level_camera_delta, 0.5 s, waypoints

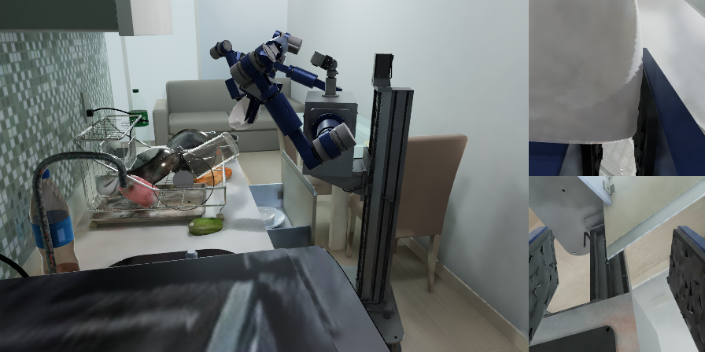R -47 330 1705, 38 92 -14, 50 -7 86, 47. L -55 302 1449, -32 94 10, 68 30 -67, 9. Camera 573, 0 34 94, 100 0 0

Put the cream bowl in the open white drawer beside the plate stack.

R500500500500500500499 L519591595495527507491
